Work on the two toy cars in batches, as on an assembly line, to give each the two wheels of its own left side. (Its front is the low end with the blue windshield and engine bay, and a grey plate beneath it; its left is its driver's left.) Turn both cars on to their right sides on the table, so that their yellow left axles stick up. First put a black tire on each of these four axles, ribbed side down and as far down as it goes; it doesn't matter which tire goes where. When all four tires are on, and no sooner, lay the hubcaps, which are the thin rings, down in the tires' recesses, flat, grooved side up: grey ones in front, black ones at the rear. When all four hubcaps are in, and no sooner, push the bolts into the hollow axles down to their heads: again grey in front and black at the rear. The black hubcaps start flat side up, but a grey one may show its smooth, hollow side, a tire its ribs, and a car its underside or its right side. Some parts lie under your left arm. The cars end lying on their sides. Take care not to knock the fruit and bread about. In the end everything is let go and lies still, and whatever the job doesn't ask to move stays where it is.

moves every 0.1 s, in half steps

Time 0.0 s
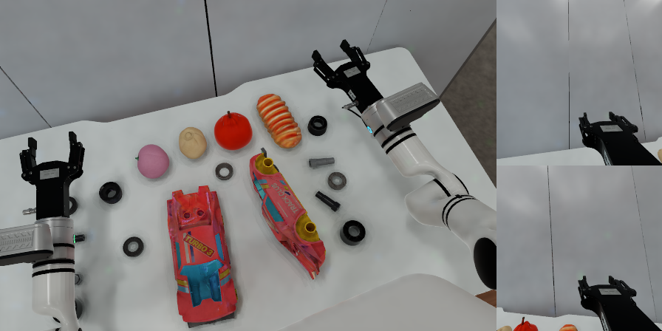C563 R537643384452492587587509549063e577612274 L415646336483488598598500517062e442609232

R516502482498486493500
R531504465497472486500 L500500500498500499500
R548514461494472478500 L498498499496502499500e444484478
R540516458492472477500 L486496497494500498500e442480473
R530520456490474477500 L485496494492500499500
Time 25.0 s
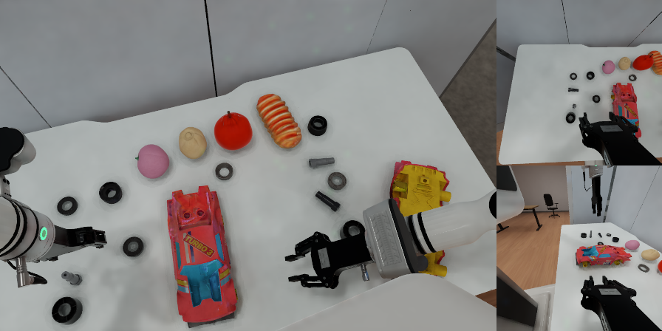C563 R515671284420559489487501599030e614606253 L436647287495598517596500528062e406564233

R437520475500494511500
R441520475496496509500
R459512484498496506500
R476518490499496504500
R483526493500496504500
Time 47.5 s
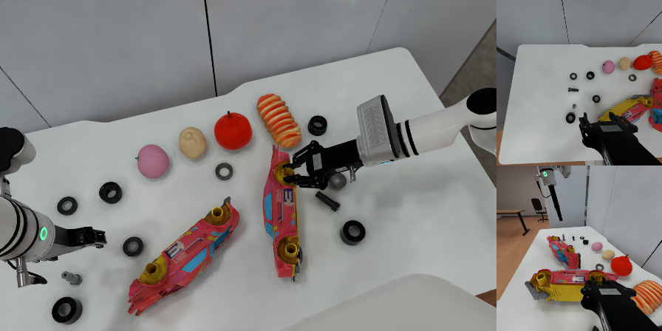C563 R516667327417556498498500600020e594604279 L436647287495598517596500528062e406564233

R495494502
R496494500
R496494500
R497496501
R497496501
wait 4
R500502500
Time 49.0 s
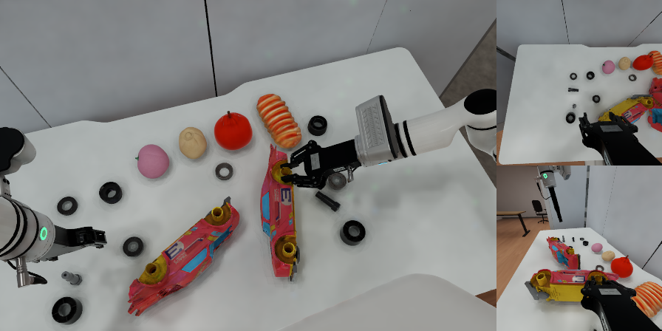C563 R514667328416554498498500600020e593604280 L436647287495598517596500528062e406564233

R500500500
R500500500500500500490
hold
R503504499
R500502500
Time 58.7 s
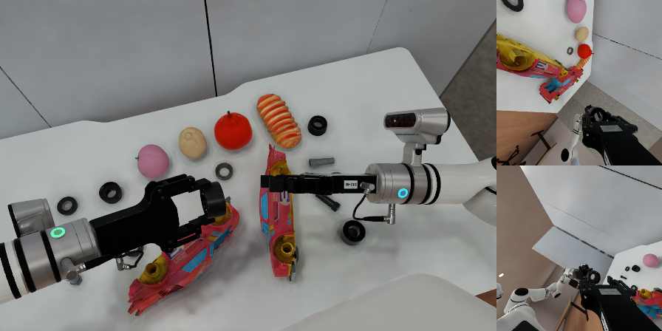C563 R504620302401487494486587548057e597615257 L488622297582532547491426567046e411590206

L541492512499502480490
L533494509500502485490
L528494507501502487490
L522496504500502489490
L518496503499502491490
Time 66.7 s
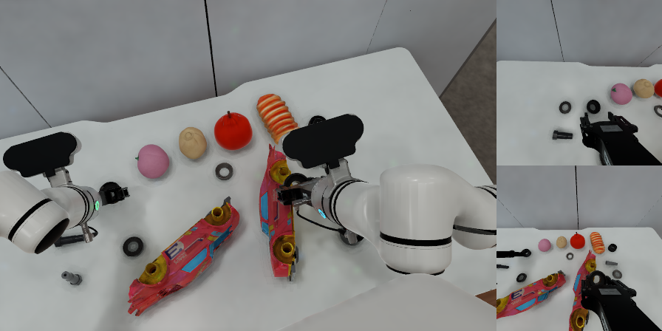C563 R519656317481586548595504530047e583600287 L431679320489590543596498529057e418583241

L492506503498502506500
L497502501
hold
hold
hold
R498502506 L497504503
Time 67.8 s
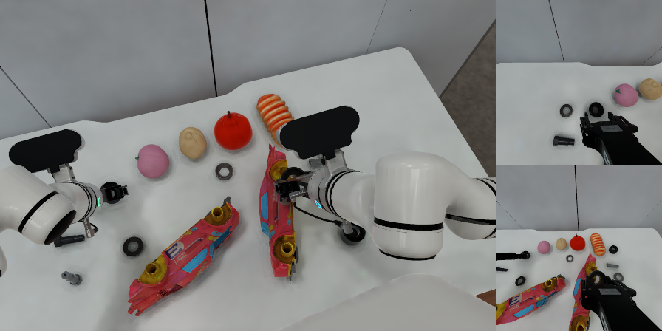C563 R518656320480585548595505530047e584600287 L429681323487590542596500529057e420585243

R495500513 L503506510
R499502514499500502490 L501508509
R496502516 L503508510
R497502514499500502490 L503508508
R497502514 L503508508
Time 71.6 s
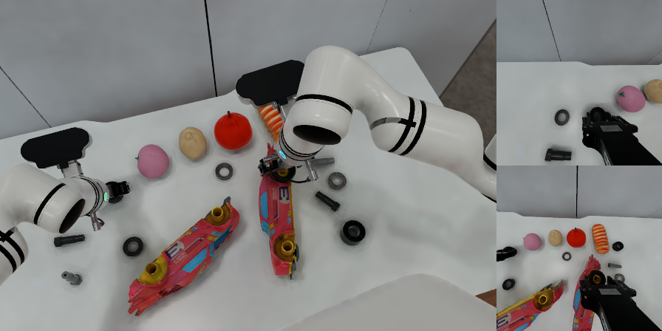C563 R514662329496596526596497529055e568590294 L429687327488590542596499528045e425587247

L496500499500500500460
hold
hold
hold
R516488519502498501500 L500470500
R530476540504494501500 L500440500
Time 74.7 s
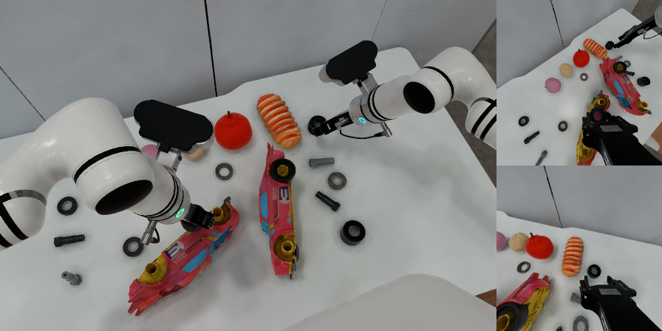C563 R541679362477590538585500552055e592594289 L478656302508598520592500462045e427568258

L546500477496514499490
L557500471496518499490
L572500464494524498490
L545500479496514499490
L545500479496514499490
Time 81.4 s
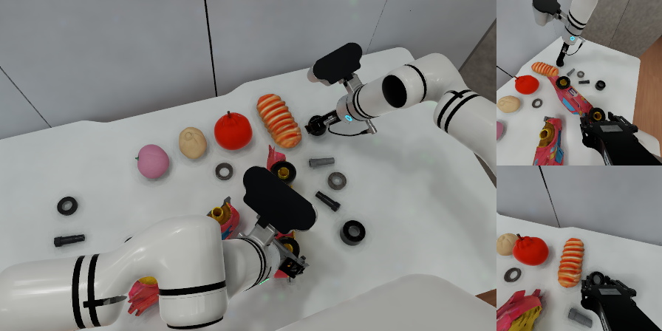C563 R537686368477590538585500552045e580594292 L516663291534589531572497431057e435582258

hold
hold
R500462500496508509490 L494474504501494487500
R500426500493514519490 L491446507502486473500
R504414506492516525490 L486454509497482471500
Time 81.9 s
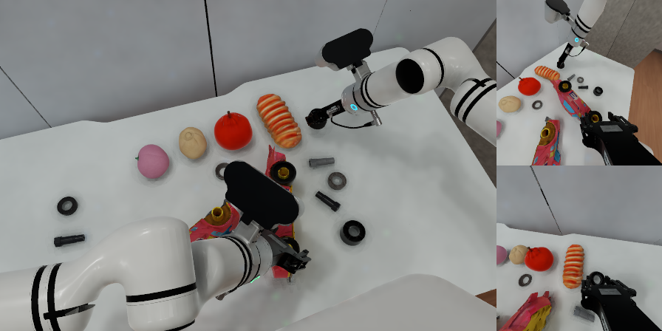C563 R536677368471589536588510547045e585592292 L516656292543584534575488435057e429582253

R507424503490518526490 L484472507489484472500
R506452500493512517490 L490484503493490480500
R504450500493512517490 L489486506492488482500
R501438496487516523490 L496480505485488477500
R503448503492512516490 L493484508490490483500
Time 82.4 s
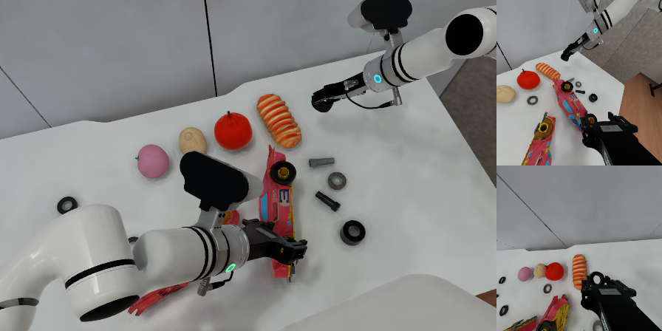C563 R537662368459585533590530533045e594588292 L514651293556577531576467444057e420581246

R501450503491510518490 L491484507490488483500
R496436499487514523490 L494478504487486478500
R503448503492512516490 L493484508490488483500
R499448497492510516490 L493484506490488481500
R494436489484514524490 L493476508491486475500
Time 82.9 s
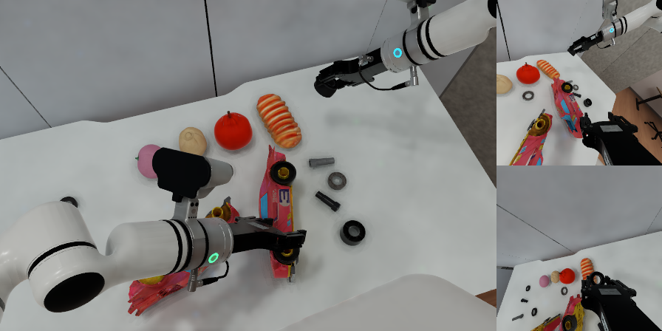C563 R536648367448580529585548519045e597584293 L514645294567568531573449455057e415580240

R500450496489510517490 L491486507492488482500
R498456484488510515490 L489486506492486482500
R488446470483514521490 L491474507492484476500
R491456479490508515490 L489484506492486482500
R492466471488508515490 L490486505495488481500
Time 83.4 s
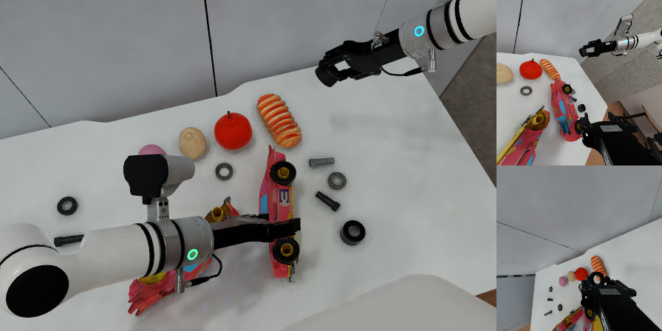C563 R534635362439575526578563504045e602582291 L512640296574557535567434465057e412583231

R483458457481512521490 L491476507498486473500
R490468466487508516490 L491484505494488478500
R489476461488508515490 L492484503496488477500
R480472447481512521490 L491474505503488471500
R485480457486506514490 L492488499498490478500
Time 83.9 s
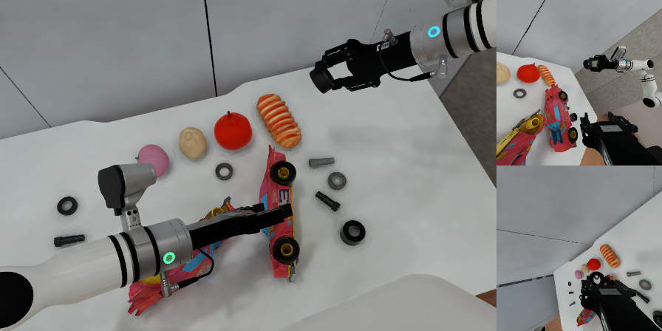C563 R530627352429567521566574487045e608585286 L509635298581541543555422470057e414593218

R485488456484506513490 L494486500501492477500
R478480442479510520490 L491474505509492471500
R484488453485506516490 L493484502501492477500
R484492453483506515490 L496482500503494475500
R476488441477508519490 L490474505513496473500
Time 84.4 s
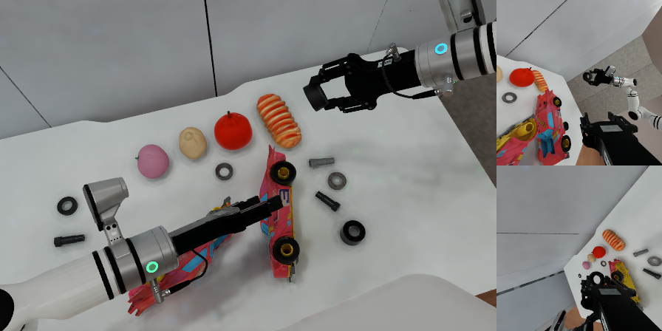C563 R525623339421559516553579470045e611590280 L506629299585521549540415466057e422602209

R480492453485504516490 L496484500507496477500
R482494454483506515490 L497480501509498478500
R476490441476508518490 L491474505515500474500
R482496452484504513490 L494480504509500478500
R482496454483504515490 L504472506509504478500
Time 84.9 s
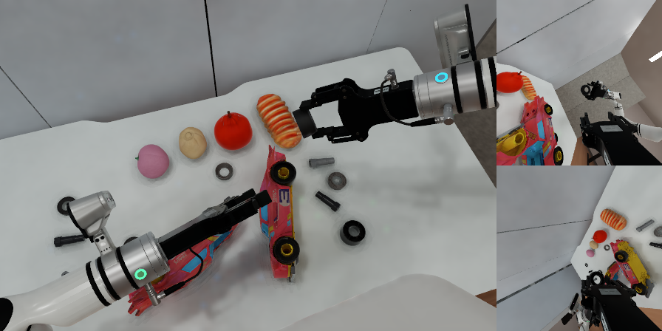C563 R520621327415551511541579454045e613596272 L503625300586499551524413458057e431609208

R476494441476506518490 L504464512515506474500
R480498451482504514490 L505470509511504478500
R483500455482504512490 L510482502504502489500
R480496451480504513490 L504494501
R480498451482502514490
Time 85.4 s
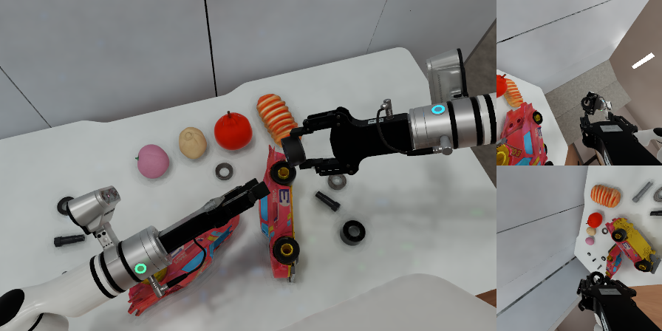C563 R515621314409541506529574439045e613602264 L504621302586487549514413453057e435611213

R489498474490502509490
R490500477489502506490 L502496501e490494505
R488498476489502506490 L502496501e490494505
R489498474491500507490
R493498480491502505490
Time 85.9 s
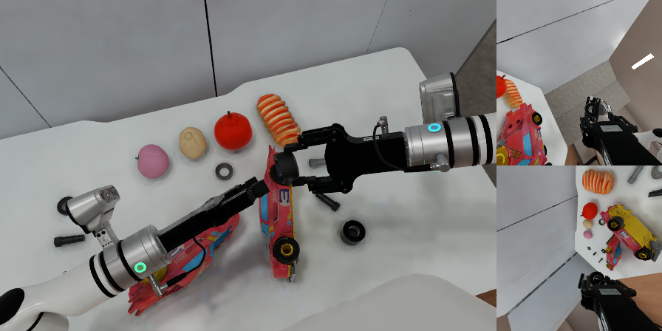C563 R513621308407537504524569432045e613604260 L504621302586486549514413452057e434611213

R494498483492502503490
R493498484494500504490
R493500486494500504490
R493500484494500504490
R494498487494500504490
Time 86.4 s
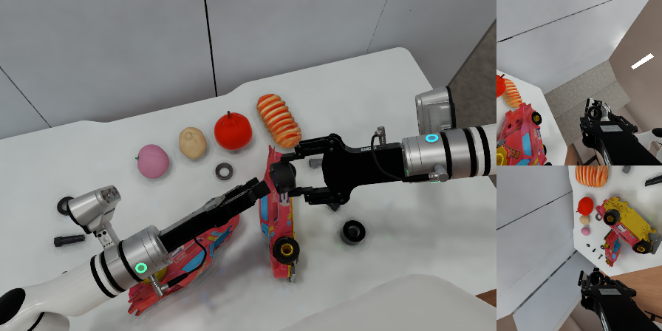C563 R511621305406534503522566429045e612606257 L504621302586486549513413452057e434611213

R497498492
hold
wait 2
L509502506
L515504510
L518504509
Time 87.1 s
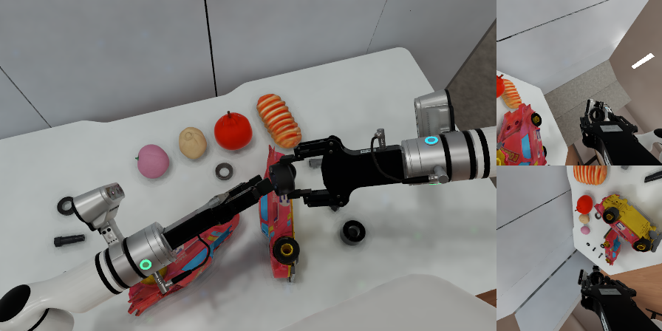C563 R511620304406533502521566428045e612606257 L506621303586486549514413452057e434611214

L516502508
L510502506
L511502504
L514502503
L516502502
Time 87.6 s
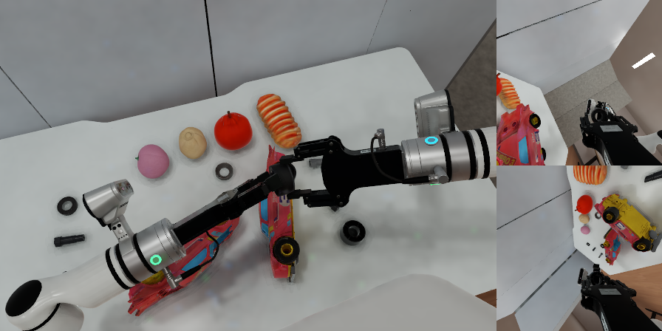C563 R511620304406533502521566428045e612606257 L508621304586487549514413452057e436611215

L512500503
L506500500e494496504
hold
hold
hold
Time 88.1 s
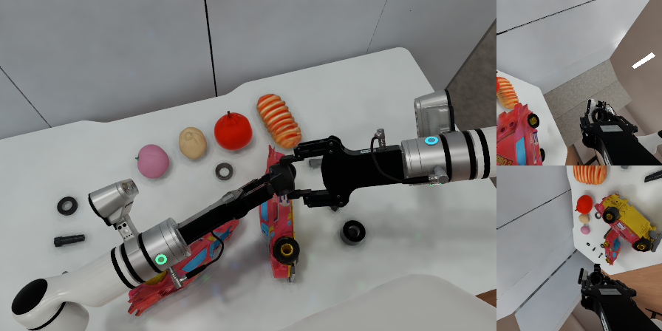C563 R511620304406533502521566428045e612606257 L509621304586486549513413452057e435611216

hold
hold
hold
L500500500500500500460
L500500500500500500460
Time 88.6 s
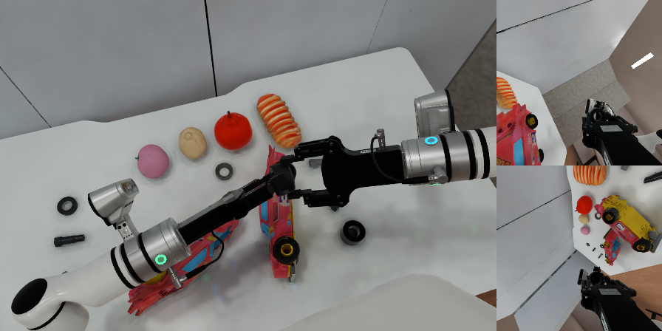C563 R511621304406534502522566428045e612606257 L510621304586486548513413452045e435611216

L499504504500498500460
L499504504500498500460
L499504502500500500460
L497504501
L497504501
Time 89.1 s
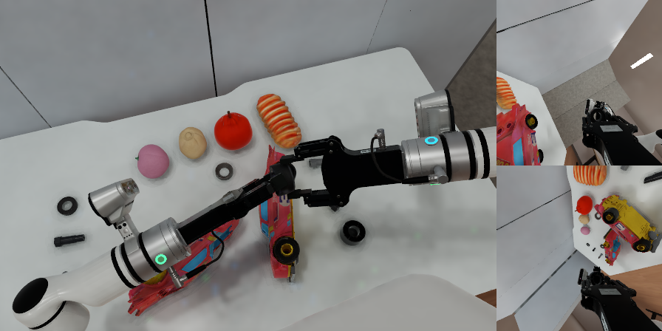C563 R511621304406534503522566428045e612606257 L510621304586485548512413452045e436611216

L499504502
L499504502
L499504502
L499504502
L499504502
L499504502
R498498499500500500514 L499504502
R498498499500500500514 L499504502
R500498500502500501512 L499504502
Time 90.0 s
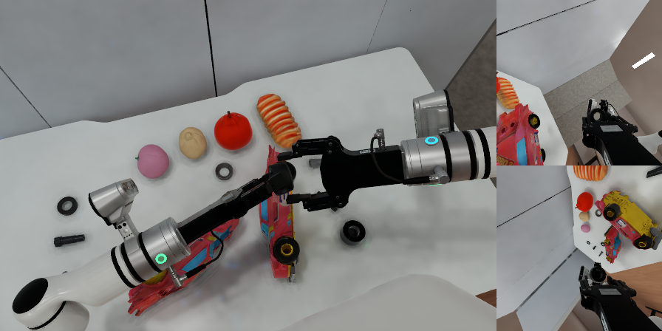C563 R510619303405532501521566428056e612606257 L509622305586486549513413452045e436611216

R505510509 L501496498
R503508508 L501496498
R502504505
R501502503
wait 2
R526518499511498489500 L479514494495498513490
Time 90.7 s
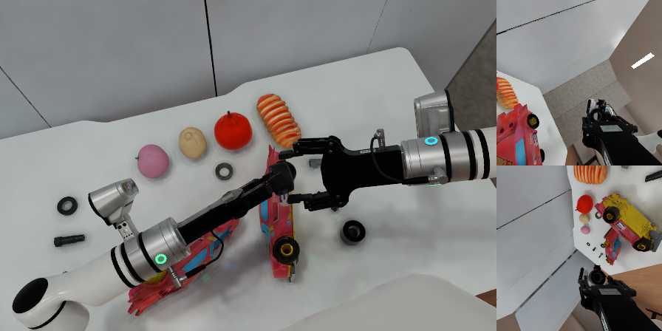C563 R512621304406534503522567429058e613606256 L509621304587487548514413452045e434610216

R550538498521496478500 L458530488488498525490
R541532499516498482500 L459532490491496522490
R527528498514498480500 L469530490494502526490
R527534498520496471500 L476530484492508531490
R529540498521492468500 L469530486494510536490
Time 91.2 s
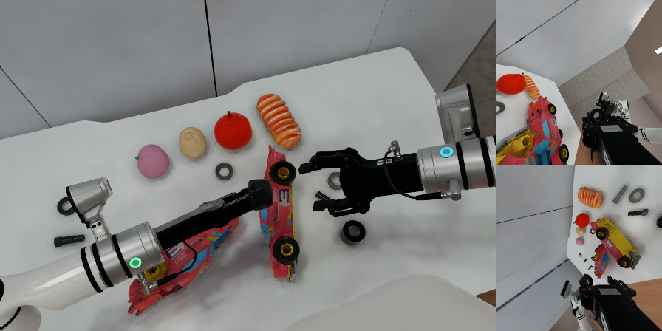C563 R520630304415552507539571442058e618602255 L502628301588511546532415459045e423603213

R529542498521490468500 L472532483494512536490
R527540498521488468500 L472530485496512537490
R527540498520488467500 L472530485499512536490
R526540499520486467500 L473532487498510538490
R527540498521484468500 L473532487496508537490
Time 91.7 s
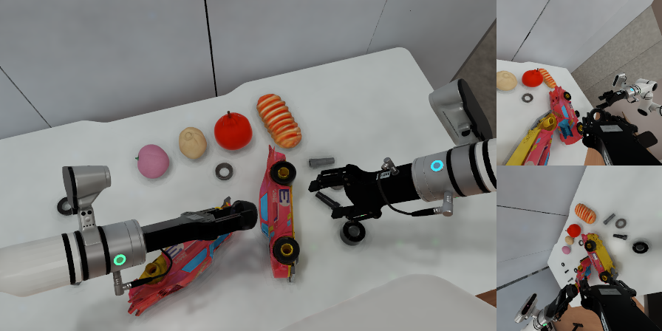C563 R528641303433573511564565460058e620597261 L497636296584540536553426459045e412589217

R527540498519484469500 L471530493498504538490
R527542498519482469500 L470534495498500538490
R526542499519480469500 L471532497498496538490
R526542499516480470500 L471530502496492537490
R528544500515480472500 L473526509497490535490e491432546
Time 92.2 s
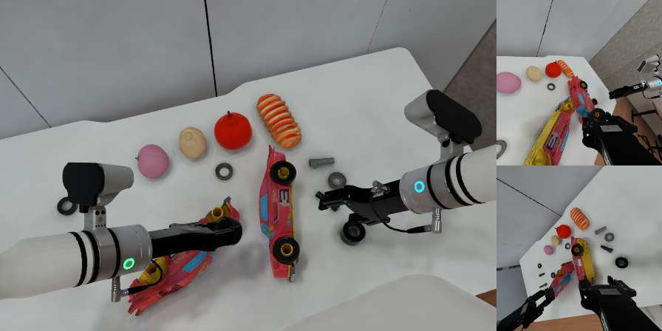C563 R535652303453587514585549481058e618595268 L491646294565567535576443468045e406574225

R528544500517478472500 L475522514498488533490e501440552
R528546500515478472500 L482522514495484528490
R527546502515478472500 L484520518494484526490
R529548498515476474500 L485522516492484525490
R528548494515474474500 L491524512489482523490
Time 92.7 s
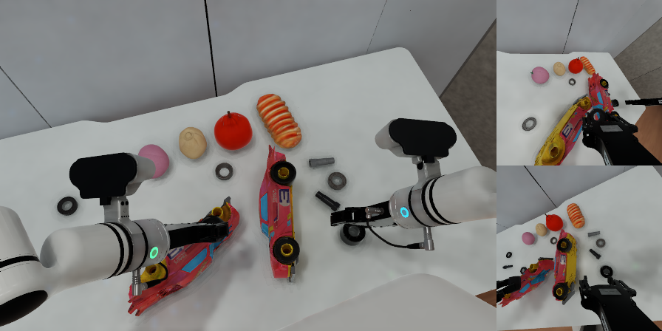C563 R543665303473594519596526506058e614596271 L485653297540584537591461489045e409567237

R528546494512478475500 L494522509487484521490
R521536495510482480500 L498518506487488516490
R519530497507486483500 L495516507490490513490
R512518498504492491500 L499508504495494507490
R508514501503492493500
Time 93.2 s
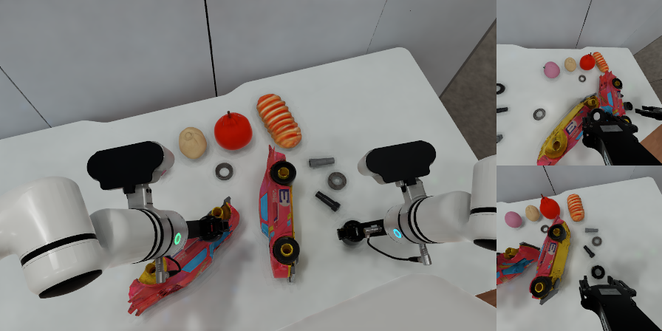C563 R548673302485596523597511520058e612598272 L484656298527590533596471501045e416569247

R511516500504492491500
R510516497502494490500
R507514498501494492500
R506512500503494493500
R508512501503494493500
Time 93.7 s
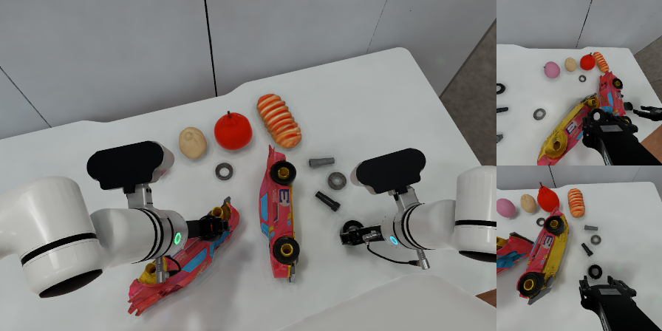C563 R550676302491597524597503526058e610599272 L484657298527590533596471501045e416569247

R507512498500494494500
R506510500502496494500
R502504501
hold
hold
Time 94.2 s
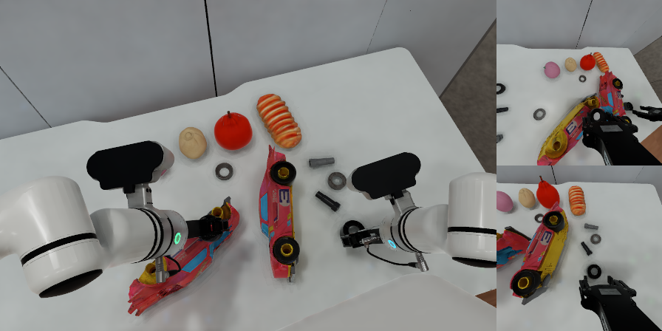C563 R551678302493596525596500528058e609600273 L483656298527590533596471501045e416569247

hold
R499504502 L502502507
R499508504 L502502512
R497510507 L504502512
R497510507 L504502512
R497510507 L505500515
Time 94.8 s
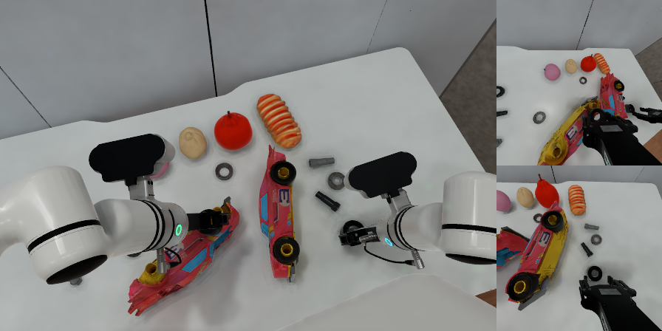C563 R551680303493596525596499528058e608600273 L483657302526591533596472501045e417569248

R498512506 L506500513
R498510506 L506500513499502497490
R500510506 L505500515
R499510508 L504500517
R497510507 L505500515
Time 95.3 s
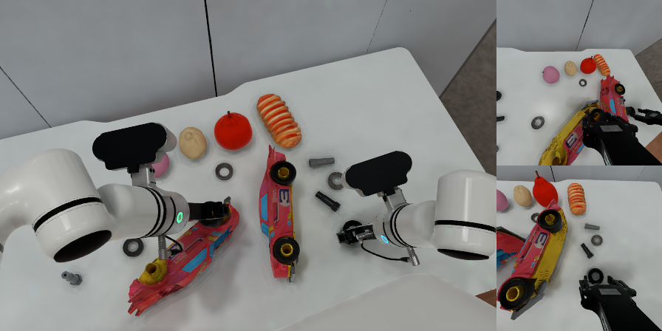C563 R550682305493596525596499528058e608601273 L484658305527591533596471501045e418569250

R498508506 L505500509
R499510504 L506500507
R499512504 L505502509
R499514502 L503502508
R499516502 L503502508
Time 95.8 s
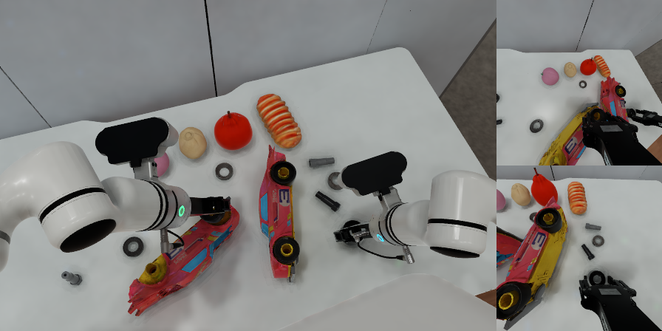C563 R550685306493596526596499528058e607602272 L484658307527591533596471501045e419569251

R500514500 L504502506
R500508500 L503508503
L502512501
L501512498
L503508499
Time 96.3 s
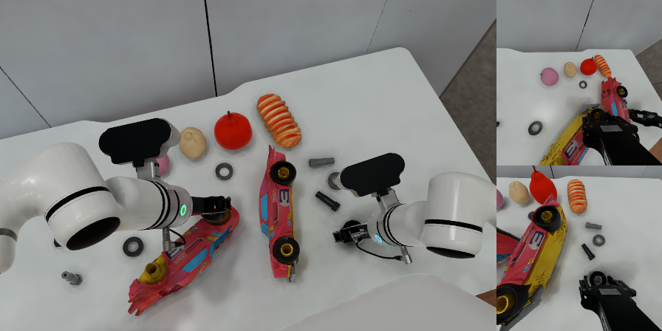C563 R550686306493596526596499528058e606602272 L484660308527591533596471501045e420570251

L503506499
L504504500
L506504500
L507504498
L507504498501500503490
